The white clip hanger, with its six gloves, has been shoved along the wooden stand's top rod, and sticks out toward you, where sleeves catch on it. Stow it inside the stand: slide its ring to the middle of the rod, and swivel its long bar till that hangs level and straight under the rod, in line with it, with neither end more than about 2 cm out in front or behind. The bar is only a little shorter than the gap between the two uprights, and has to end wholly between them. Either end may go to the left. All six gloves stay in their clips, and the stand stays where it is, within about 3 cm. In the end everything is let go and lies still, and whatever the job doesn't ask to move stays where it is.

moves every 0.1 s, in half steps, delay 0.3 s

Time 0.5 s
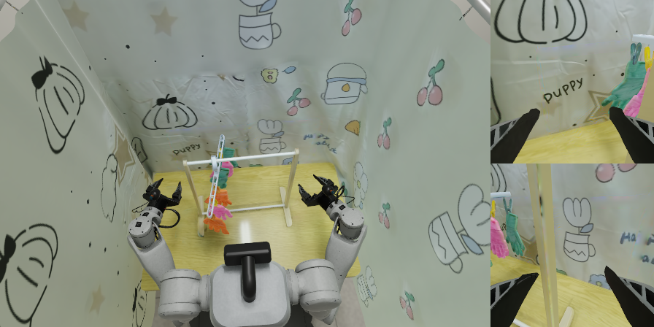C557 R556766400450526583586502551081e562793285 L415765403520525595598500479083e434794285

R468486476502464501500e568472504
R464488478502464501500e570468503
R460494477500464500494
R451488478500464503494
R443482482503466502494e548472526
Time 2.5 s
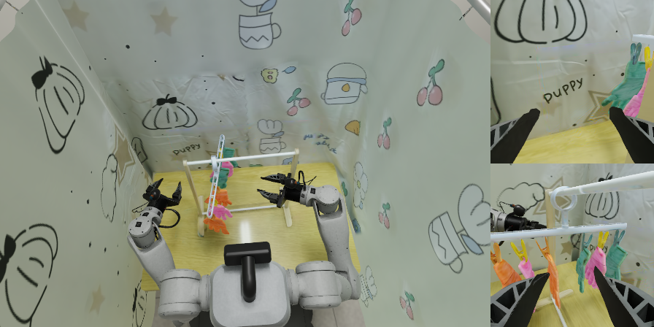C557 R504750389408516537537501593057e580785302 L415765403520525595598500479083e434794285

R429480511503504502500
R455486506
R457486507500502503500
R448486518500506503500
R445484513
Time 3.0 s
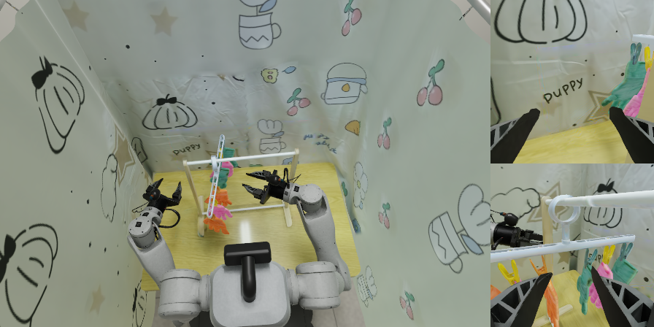C557 R491746392410514540541500591051e573787308 L415765403520525595598500479083e434794285

R456488512502502501500
R463492512502504501495
R470496510502502501495e494496515
R477496507e504494515
R482500507
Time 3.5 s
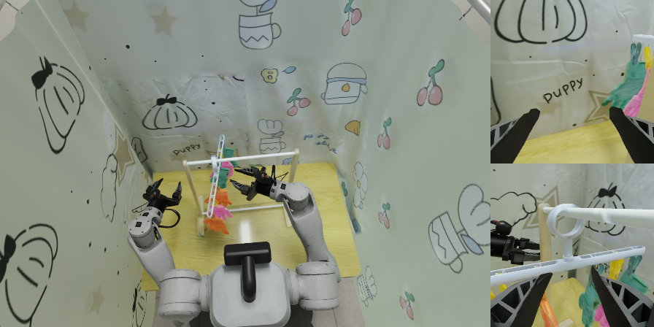C557 R479743396411512544544500590050e566788313 L415765403520525595598500479083e434794285

R485498506
R488500506500502500500
R488500506
R486500505
R488498506e507494510
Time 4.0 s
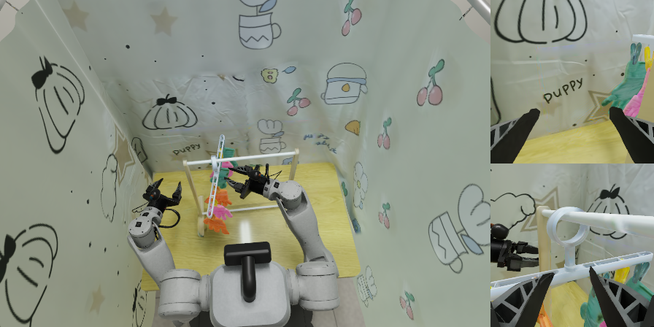C557 R474742398411511544545500589047e564787317 L415765403520525595598500479083e434794285

R494498505e512494507
hold
hold
hold
hold
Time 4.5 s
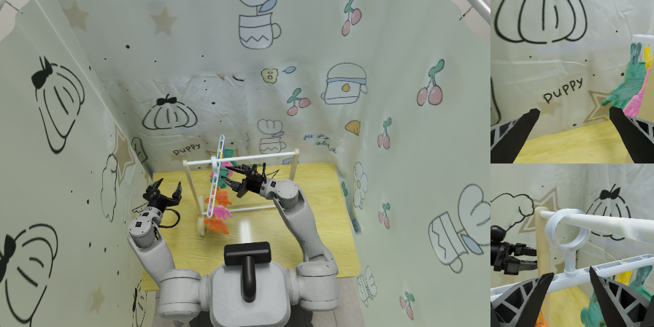C557 R472742399411511545545500589047e563787318 L415765403520525595598500479083e434794285

R488502506499502502500
R474502511
R466500512502500501493
R464500515502502501493
R468502513500502500490
R473500509500500500493e494492518
R480500510500500500493e502492517
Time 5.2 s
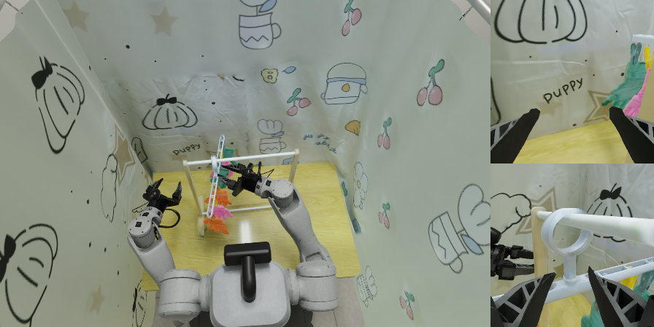C557 R467742401412510546547500589042e560787320 L415765403520525595598500479083e434794285

R484504508500500500495
R492502504500500500475
R497500500500500500477
R500500500500500500490
hold
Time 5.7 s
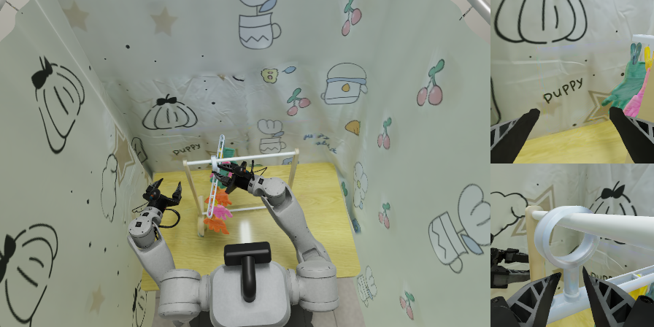C557 R461743403412510547547500588025e558786323 L415765403520525595598500479083e434794285

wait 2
R507492500500500500504
R514486501
R539484505
R558482506
R570486508e555488494
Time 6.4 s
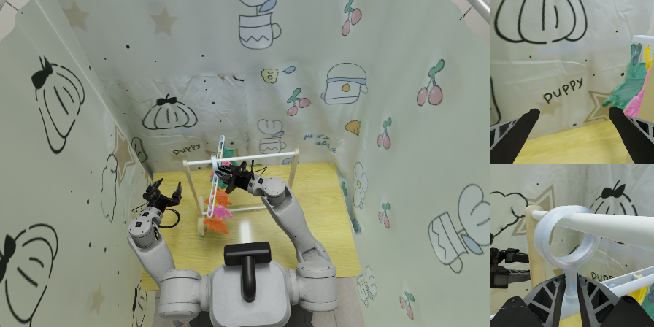C557 R462743403412511547547501588013e559785323 L415765403520525595598500479083e434794285

R565488504e556486490
R549492505
R539492502
R536492499
R533492503
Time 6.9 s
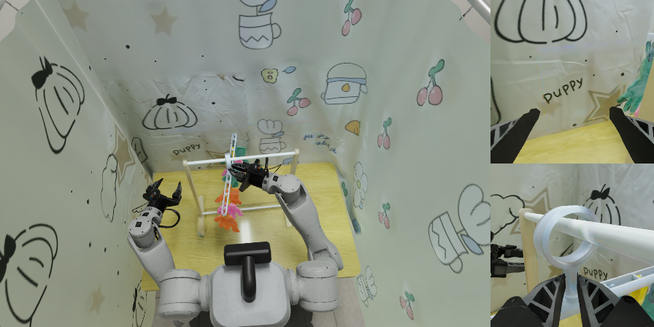C557 R476741405412511547547501588013e568783322 L415765403520525595598500479083e434794285

R520490500
R516494499e524490498
R516496499e527488498
R516500502
R513498500
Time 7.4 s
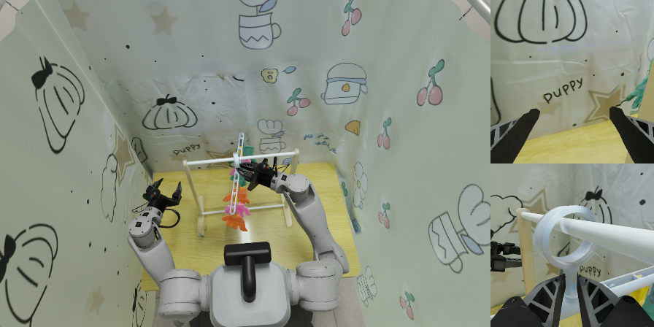C557 R483741405412510547547501588013e573782320 L415765403520525595598500479083e434794285

R514496501
R514496501
R514496501
R510496500
R504494501e513492502
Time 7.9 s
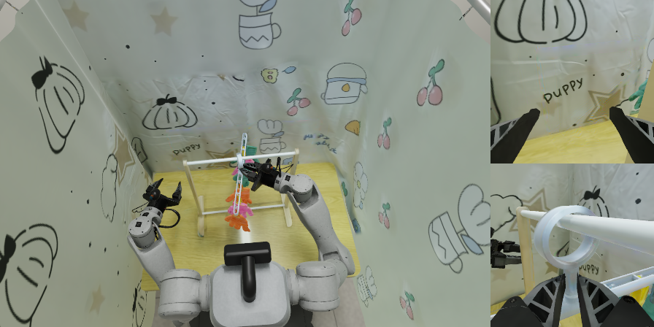C557 R486742405412511547547501588013e578781318 L415765403520525595598500479083e434794285

R503494500e512492504
R500494500
R500494500
R500494500
R500494500
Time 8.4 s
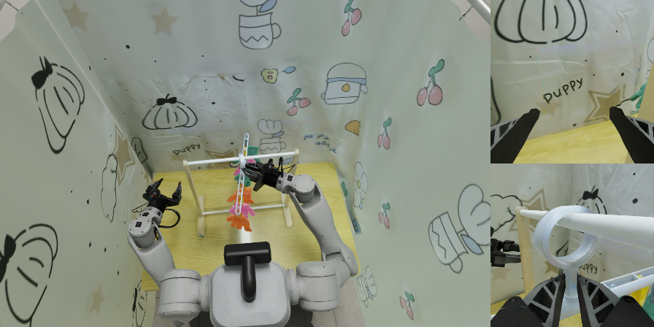C557 R488743406412510547547501588013e580780318 L415765403520525595598500479083e434794285

R500494500
hold
hold
hold
hold
hold
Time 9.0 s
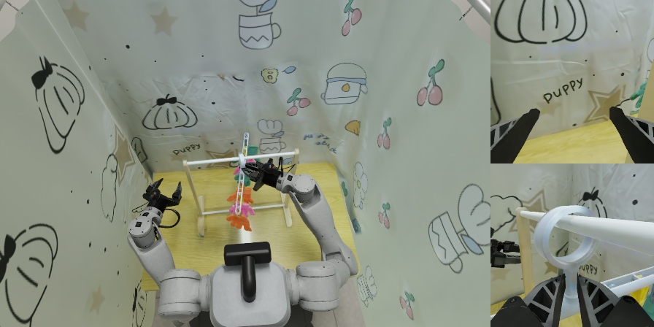C557 R488742406412510547547500588013e580780318 L415765403520525595598500479083e434794285

hold
R500500500500500500520
R500500500500500500520
R500506500498500499512
R500506500
R500506500
R500504500
hold
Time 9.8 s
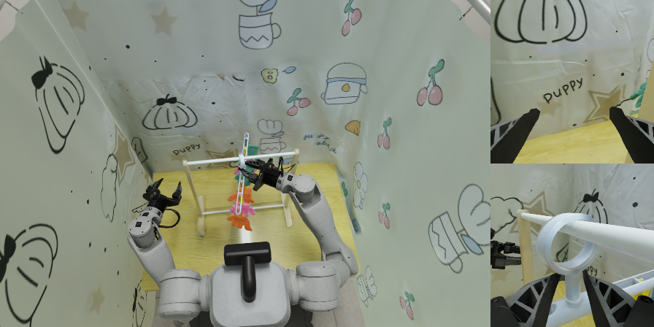C557 R487741405412509547547500588031e580779318 L415765403520525595598500479083e434794285

R514504491
R529504479
R531508459500502500491
R529516442500504500491
R518512456500502500495
R512514454500502500477
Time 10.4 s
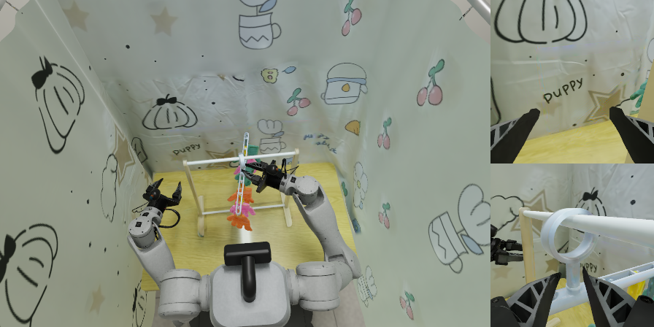C557 R491742402412510547547500588030e582780314 L415765403520525595598500479083e434794285

R510518440502504501477
R507518445500504500491
R499518454
R494518455500504500500
R483512467
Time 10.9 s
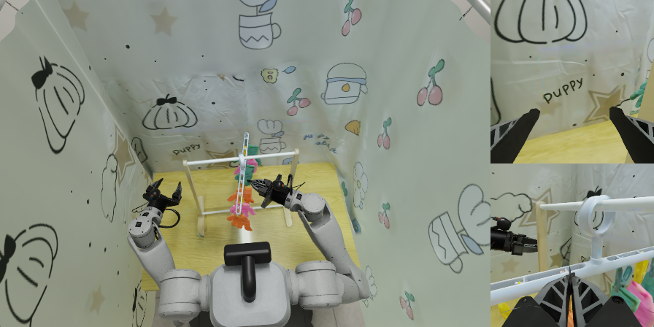C557 R495746389414510550550500587000e586781298 L415765403520525595598500479083e434794285

R473504479
R473502489
R476498495
R477498497503500500500
R476496499504500498500
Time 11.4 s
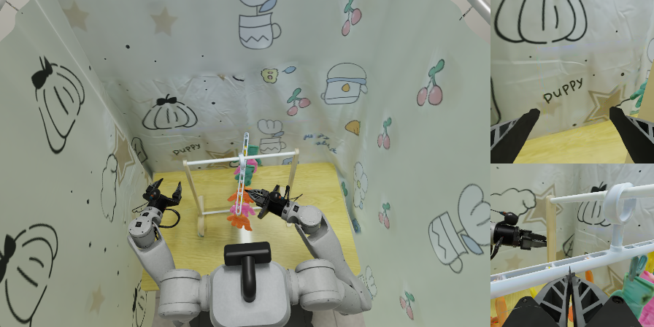C557 R492750382415510552552500585000e585782289 L415765403520525595598500479083e434794285

R469496501505502496500
R465496503508504496500
R460496503508502496500
R460496507508504496500
R463496512509506494500
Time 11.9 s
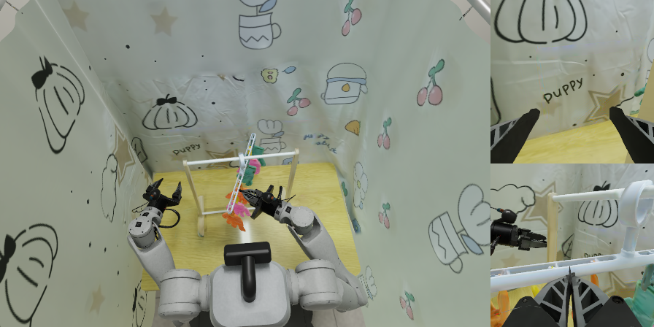C557 R486750382417511554554496584000e583784293 L415765403520525595598500479083e434794285

R465498513509504494500e487502533
R469498514508504496500e490500533
R472500517506506495500
R475498516506506495500
R475498516505504496500
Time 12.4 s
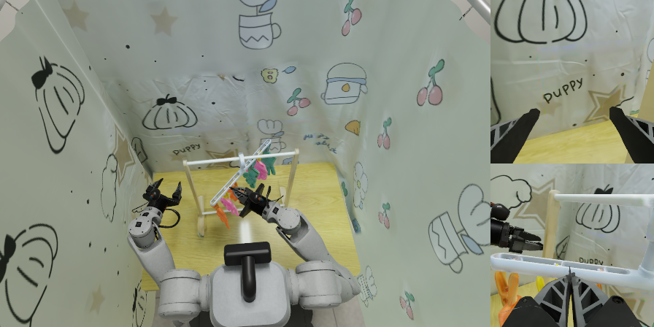C557 R477750386420510559558487580000e578786300 L415765403520525595598500479083e434794285

R479500517504504498500
R483498519504504498500
R484498518
R487498518501502498500
R489500517500504500500
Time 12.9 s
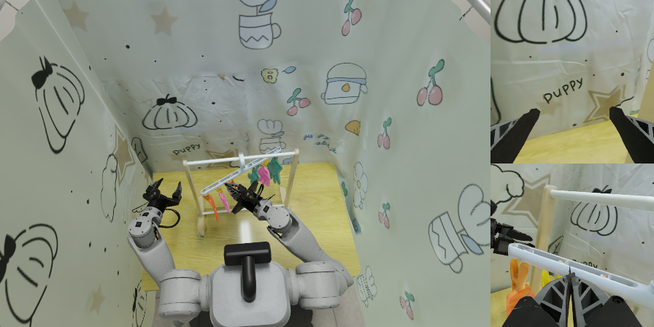C557 R472750390424510564562480576000e574787306 L415765403520525595598500479083e434794285

R489500514
R490500513
R495498514500502500500
R496500509
R495500506e505494514
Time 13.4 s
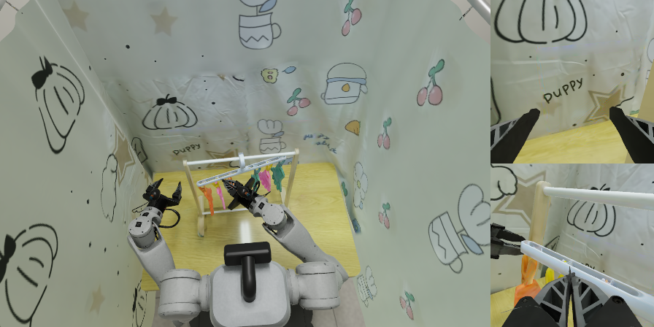C557 R469750395425510566563480575000e570787310 L415765403520525595598500479083e434794285

R494500508e506492515
R496500509
R497500508
R496498505
R495498504
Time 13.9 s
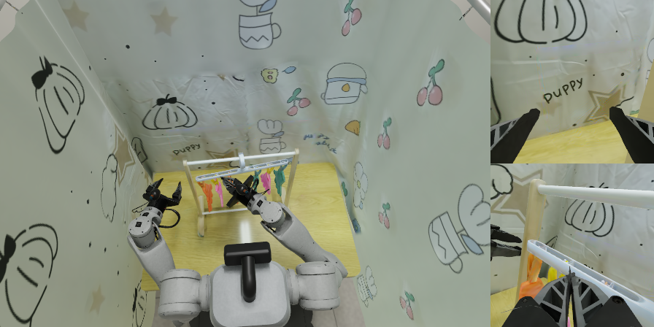C557 R469750397426510567564480574000e570787313 L415765403520525595598500479083e434794285

R496500502
hold
hold
R497498498
R497498498
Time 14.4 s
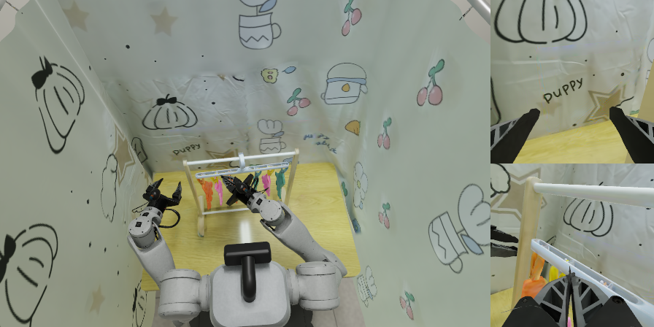C557 R468750399426510567564479574000e570786313 L415765403520525595598500479083e434794285

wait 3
R506498482
R514498465
R527490455498494503540
R532486454495490504540
R531484463498492503537
R521490476498494503517
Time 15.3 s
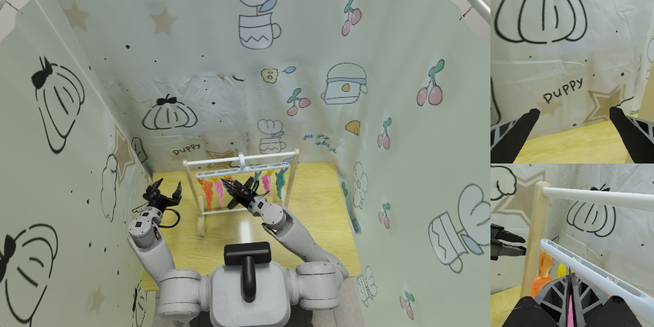C557 R469749393425510565563481576006e572786311 L415765403520525595598500479083e434794285

R519490482496494502539
R519488485496492502535
R518486489498494503520e528486496
R516490492499496502500e527486498
R512492494500496500500
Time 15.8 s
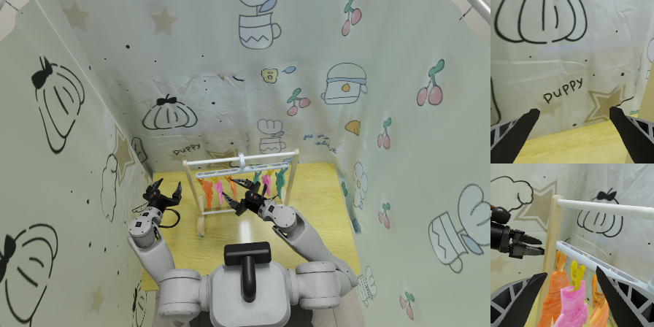C557 R475746385419511558556486581071e578785305 L415765403520525595598500479083e434794285

R510490493499496502500
R512492494499496502500
R512494494
R511494496499498502500
R506496495
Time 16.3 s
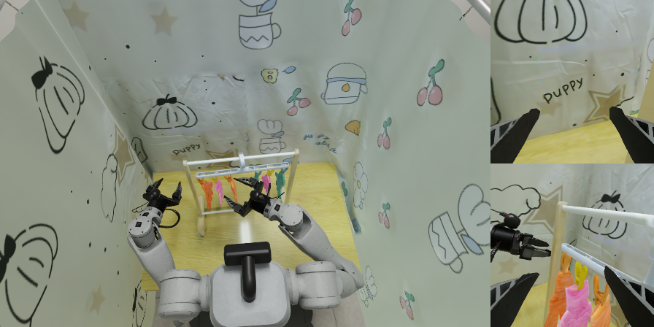C557 R478744382416511553552489585081e583782305 L415765403520525595598500479083e434794285

R504498501e512492501
Re510492503
hold
hold
hold
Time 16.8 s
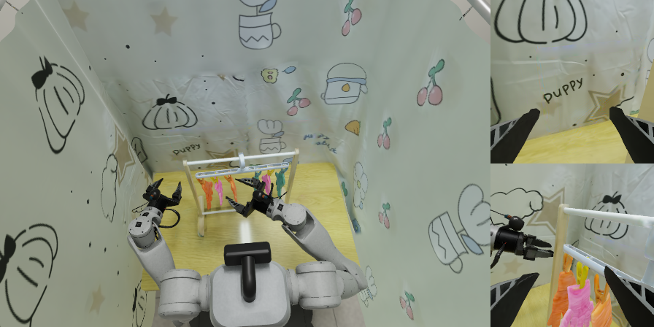C557 R479743381415510552551490586081e585781304 L415765403520525595598500479083e434794285

hold
hold
hold
hold
hold
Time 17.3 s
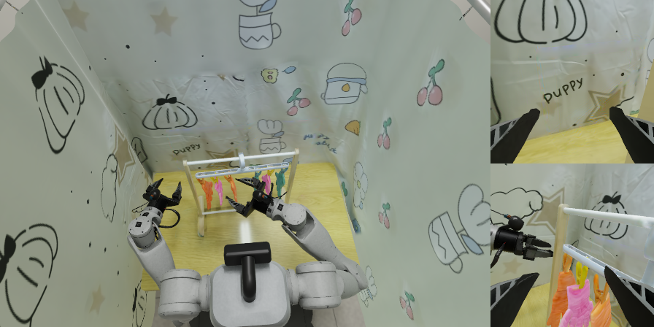C557 R479743382415510552551490586081e585781304 L415765403520525595598500479083e434794285

hold
hold
hold
hold
hold
